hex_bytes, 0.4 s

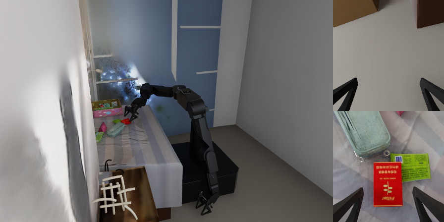R -339 734 1686, -57 80 -18, -68 -33 65, 77. L 251 1288 1202, -71 58 -40, -25 32 91, 99. Base. Camera 796, 0 37 93, 100 0 0

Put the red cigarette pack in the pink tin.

80A8048877FD7FE7FD39880080080080080080001E800800800
